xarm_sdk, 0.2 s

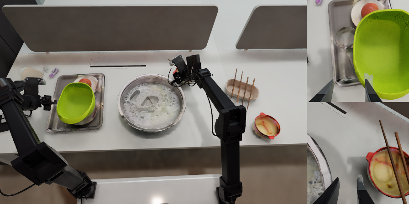R 574 -91 144, 59 39 -70, 63 -77 10, 26. L 316 499 227, 57 0 -82, 1 -100 0, 43. Camera -97 24 915, 54 1 -84, 4 -100 2
right.set_servo_cartesian([573.6, -90.9, 143.8, 171.8, -44.7, 45.0])
right.set_gripper_position(249)
left.set_servo_cartesian([315.8, 498.9, 226.9, -179.9, -34.6, 0.3])
left.set_gripper_position(419)

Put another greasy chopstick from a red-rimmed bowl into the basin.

right.set_servo_cartesian([600.0, -110.8, 143.4, 167.8, -47.0, 52.4])
right.set_gripper_position(252)
left.set_servo_cartesian([316.0, 499.0, 226.7, -179.9, -34.6, 0.3])
left.set_gripper_position(424)
